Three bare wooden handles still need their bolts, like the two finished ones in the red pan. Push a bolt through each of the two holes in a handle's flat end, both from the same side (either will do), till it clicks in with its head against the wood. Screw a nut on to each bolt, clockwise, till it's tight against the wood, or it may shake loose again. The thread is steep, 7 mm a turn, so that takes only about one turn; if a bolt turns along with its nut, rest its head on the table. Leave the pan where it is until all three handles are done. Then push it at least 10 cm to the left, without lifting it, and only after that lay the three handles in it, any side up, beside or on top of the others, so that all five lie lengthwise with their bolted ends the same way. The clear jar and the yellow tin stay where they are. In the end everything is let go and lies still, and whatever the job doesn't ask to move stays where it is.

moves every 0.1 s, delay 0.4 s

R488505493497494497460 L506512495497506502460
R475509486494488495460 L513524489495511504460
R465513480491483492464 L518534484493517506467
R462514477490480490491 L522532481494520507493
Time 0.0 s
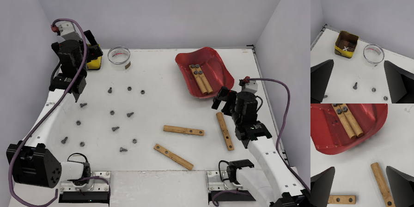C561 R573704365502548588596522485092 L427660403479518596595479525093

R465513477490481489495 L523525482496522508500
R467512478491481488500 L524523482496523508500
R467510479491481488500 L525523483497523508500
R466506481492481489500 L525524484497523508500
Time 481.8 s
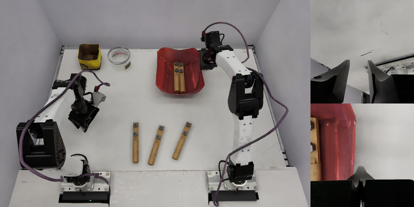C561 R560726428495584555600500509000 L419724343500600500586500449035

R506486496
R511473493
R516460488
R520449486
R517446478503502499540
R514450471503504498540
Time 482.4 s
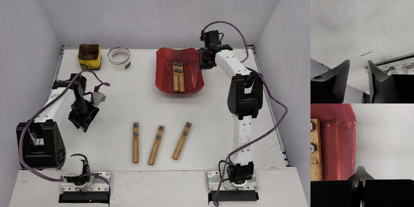C561 R559726428495584554600500509000 L419724343500600500586500449035

R508464461502506498539
R503481453499508497509
R498497450496509497505
R493503452496509496500
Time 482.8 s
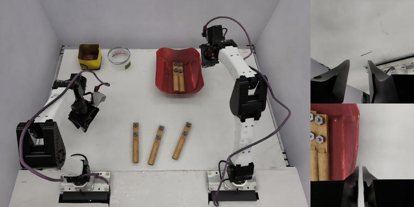C561 R559712424492583556599503511037 L419724343500600500586500449035

R494505453497510496500
R498504454498512496500
R499502455500513496500
R499501457501513496500
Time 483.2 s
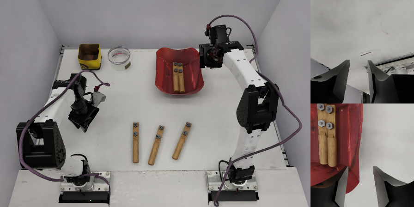C561 R555705410493583556600504507045 L419724343500600500586500449035

R498503457501513496500
R499504458501513496500
R499506458500514496500
R501506457500514496500
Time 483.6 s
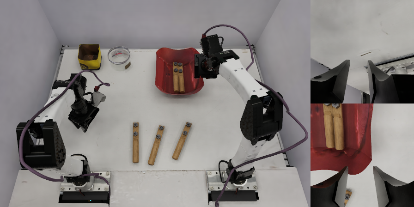C561 R550705396496584554600503502045 L419724343500600500586500449035

R501507456499514495500
R502509455499514495500
R503509455498514494500
R504511454498514494500
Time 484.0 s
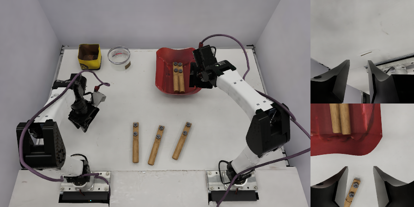C561 R543704383499583556600505495045 L419724343500600500586500449035

R505511454498515493500
R506511454499515493500
R507514455499515492500
R509516456499515492500
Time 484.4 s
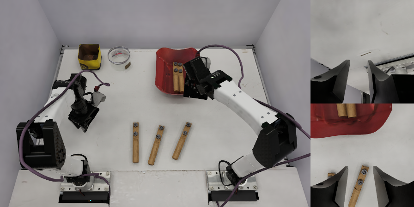C561 R537703370501583555599506489045 L419724343500600500586500449035

R510523459499515491500
R511528461500515491500
R512534466500515491500
R513538470501515491500
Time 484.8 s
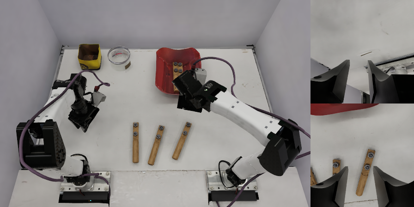C561 R531704356503584554598507483045 L419724343500600500586500449035

R514542476502515492500
R515545481502514491500
R517538490503512491500
R514534495504511491500
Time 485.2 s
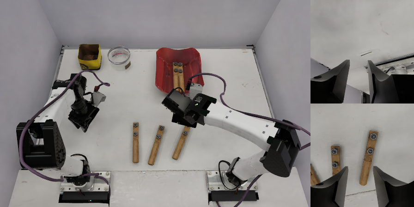C561 R527710343508586551597506475045 L419724343500600500586500449035

R513530497505509492500
R513530496504508492500
R516529497503506491500
R518526500504506491500
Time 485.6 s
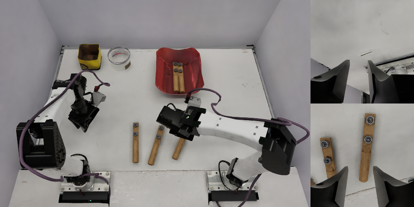C561 R526719336513586549594504467045 L419724343500600500586500449035

R518523503504504491500
R520522503504503491500
R520521504504502490500
R521521504504502490500
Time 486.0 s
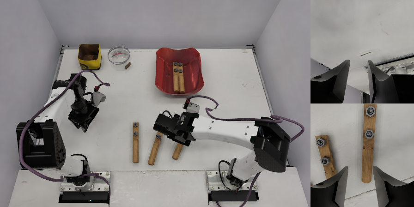C561 R524725333515586548592505462045 L419724343500600500586500449035

R521521504504502490500
R522520504503502490500
R522516505503502490500
R522513505503501490500
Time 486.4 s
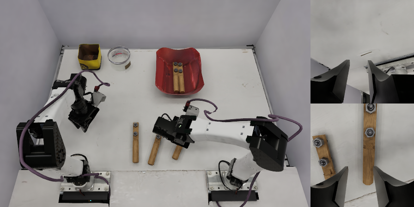C561 R523728332515586548592506461045 L419724343500600500586500449035

R522512505503501489500
R523512504503501489500
R524512504503501489500
R522510504503501490500
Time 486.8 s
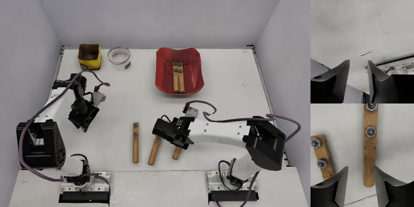C561 R523730332515586548592507460045 L419724343500600500586500449035

R515505504503501493500
R508500505502501496500
R504499503
R503499501
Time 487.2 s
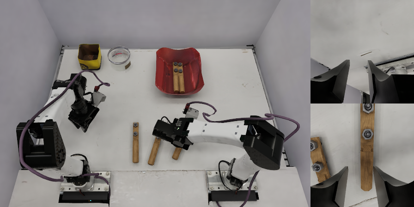C561 R526733332520585549592502460045 L419724343500600500586500449035

R502499499
hold
hold
hold
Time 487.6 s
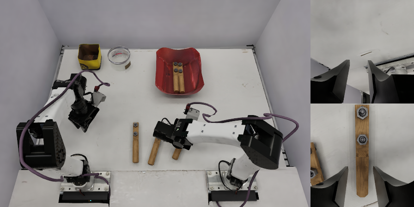C561 R528733333522583551592500460045 L419724343500600500586500449035

hold
R498499500
R498499500
R497499500
